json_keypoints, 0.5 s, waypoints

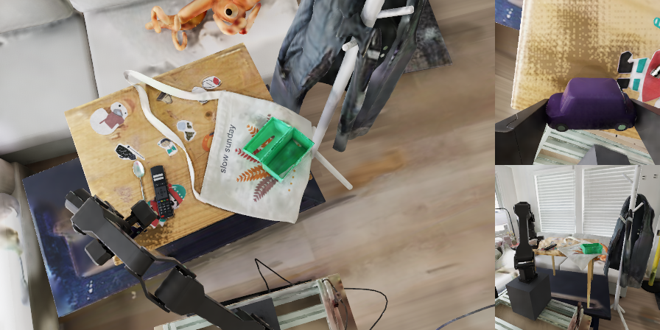R 319 254 31, -9 -5 -99, 46 -89 0, 67. Camera 113 -19 1105, 29 -7 -96, -26 -96 0
{"arm": {"points": [329.7, 260.2, 150.1, 298.6, 292.4, 30.6, 338.5, 215.3, 31.0]}}

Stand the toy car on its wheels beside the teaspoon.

{"arm": {"points": [332.6, 252.8, 140.4, 359.3, 310.5, 30.8, 394.9, 237.9, 31.1]}}
